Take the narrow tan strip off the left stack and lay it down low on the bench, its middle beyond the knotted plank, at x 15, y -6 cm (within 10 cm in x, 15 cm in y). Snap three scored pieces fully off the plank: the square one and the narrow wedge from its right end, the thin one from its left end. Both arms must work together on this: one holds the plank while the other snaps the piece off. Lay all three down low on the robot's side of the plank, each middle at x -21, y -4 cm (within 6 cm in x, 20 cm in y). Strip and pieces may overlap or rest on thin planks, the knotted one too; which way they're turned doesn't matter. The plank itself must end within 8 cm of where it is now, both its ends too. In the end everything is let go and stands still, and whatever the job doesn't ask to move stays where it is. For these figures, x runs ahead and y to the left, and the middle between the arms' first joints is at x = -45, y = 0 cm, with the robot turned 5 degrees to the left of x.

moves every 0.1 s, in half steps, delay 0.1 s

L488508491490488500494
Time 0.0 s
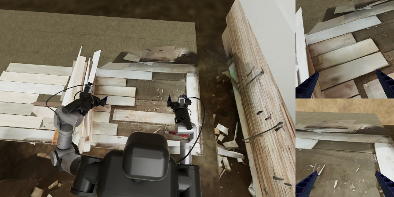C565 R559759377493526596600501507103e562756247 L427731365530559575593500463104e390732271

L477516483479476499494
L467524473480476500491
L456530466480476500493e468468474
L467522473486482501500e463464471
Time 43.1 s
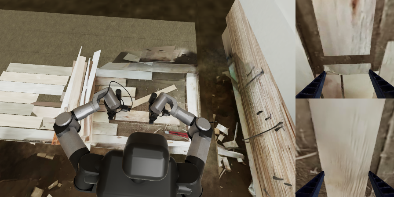C565 R511785342488599501492500400079e574711301 L441779348491600501492500400078e401703306

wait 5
R500500500500500500514 L511488492502484496490
R500500500500500500514 L522476483505468494490
R500500500500500500519 L535474471507468492490
R500500500500500500511 L545474460505472494490
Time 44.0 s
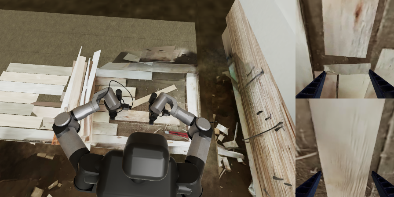C565 R511785342488599501492500400095e575711301 L446775344495600503511503401078e400702306

R500500500500500500506 L537482467504480495490e502480506
R500480500 L544492469504480495490e506482508
R500462500 L547498462504474495490
R497460502 L543502464502482493490
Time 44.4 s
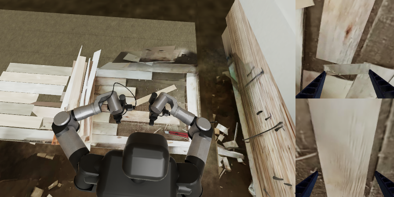C565 R511782342488599500491499400101e576710301 L455773337499600505530505405078e401700307

R523464497 L539502468502482496490
R549462495 L543502464504478495490
R560460497 L547500462502480493490e516494511
R532478496 L526502478500488497490e509484508
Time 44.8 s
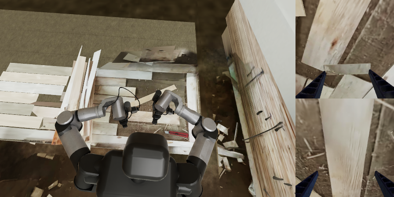C565 R519775341488599501492500400101e582706299 L464773330502600507545505411078e404702308

R536484495 L525502481500488497490
R553482490 L535502471501480494490
R568478494 L543502464502480493490
R541486494 L527502477502488496490
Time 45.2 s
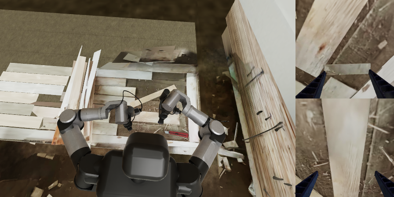C565 R530771340488599501492500400101e589703295 L471773325504600508556504418078e407701310

R542486493 L527508477502488496490e514496509
R556480490 L534512472501480494490e521498511
R564480494 L537512469501482494490
R541486494 L526510478500488497490
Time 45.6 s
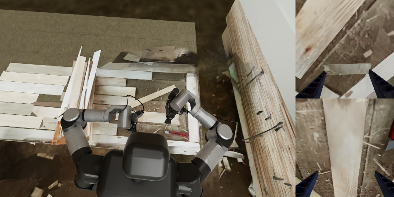C565 R541768339488599501492500400101e596700291 L477774319507599510567503425078e410703311

R516494495 L518522484500488497490
L513532490501486494490
L509532486499488496490
L508526487499490498490e504508499
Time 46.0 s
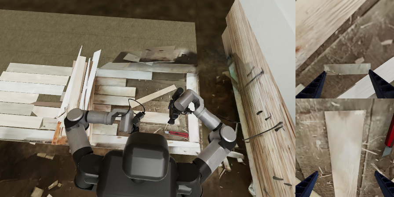C565 R543767339488599501492500400101e598699289 L480779317509599512573502432078e412706312

L507522490499492498490e503504500
L505516496500494497490
L505514496499494498490
L502514493
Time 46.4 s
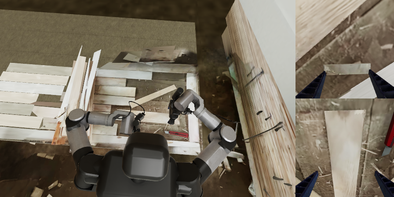C565 R543767338488599501492500400101e598699289 L482782316510599512576500435078e412707311

L500514497
L499514498
L499514498
L499510498
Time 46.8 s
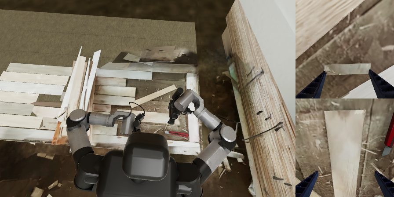C565 R543767338488599501492500400101e598699289 L482784316510599512577500436078e413709311

L500506500500498500516
L502504499500498500516
L500504497500500500512
L499504498
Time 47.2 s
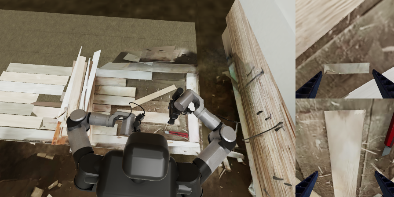C565 R543767338488599501492500400101e598699289 L482784316510599512577500436093e413709311

L499504498
hold
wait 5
L500482500
L500462500
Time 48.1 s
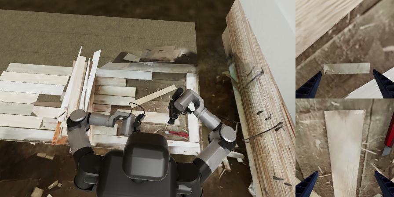C565 R543767338488599501492500400101e598699289 L482784315509599511577500436093e412708311

L493434510
L483416518
L472416529
L464422535
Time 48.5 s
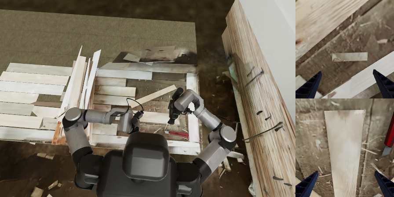C565 R543767338488599501492500400101e598699289 L478769318510599511577500436093e410701312

L477454523
L496484511
hold
hold
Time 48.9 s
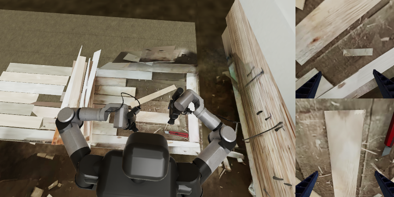C565 R543767338488599501492500400101e598699289 L475764320510599512577500436093e406696311

hold
hold
hold
hold
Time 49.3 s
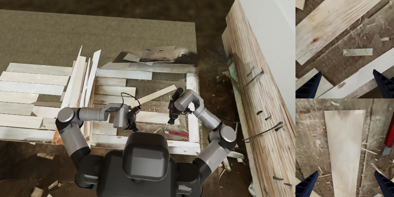C565 R543767338488599501492500400101e598699289 L475764320510599512577500436093e406696311

hold
hold
hold
hold
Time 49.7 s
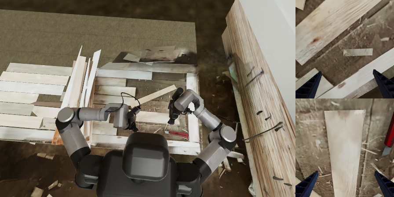C565 R543767338488599501492500400101e598699289 L475764321510599512577500436093e406696311

hold
hold
hold
hold
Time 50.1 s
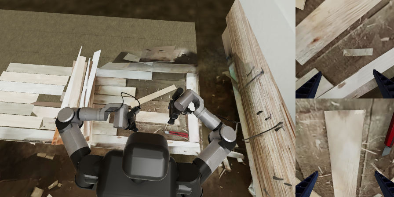C565 R543767338488599501492500400101e598699289 L475764321510599512577500436093e406696311

done
